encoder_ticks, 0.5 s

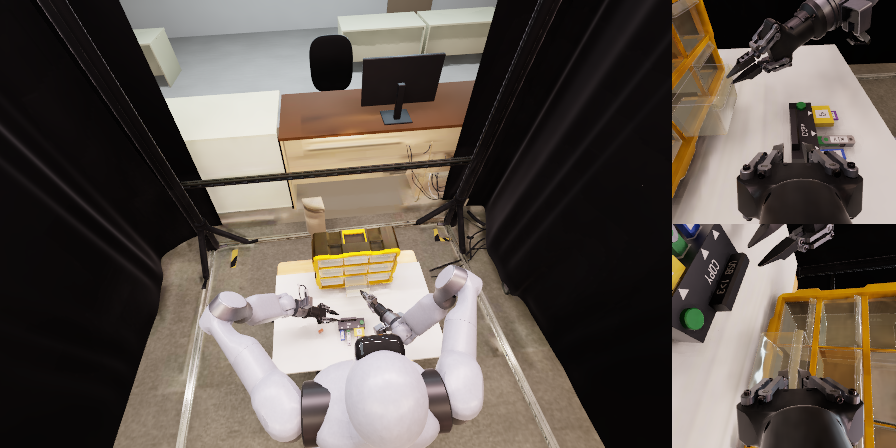R joints 23 65 -126 100 34 -26 59, 515 -67 103, 82 47 -34, 29 18 94, 14. L joints -26 -51 114 -84 -63 -22 25, 416 60 67, -2 -76 -64, -100 2 0, 27. Camera -80 74 1383, 63 -3 -78, -9 -100 -3
2305,2793,616,3190,2439,1754,2720,14,1749,1469,3343,1095,1329,1792,2329,27

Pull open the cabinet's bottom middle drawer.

2304,2803,593,3217,2458,1745,2760,7,1749,1469,3343,1095,1329,1792,2329,27
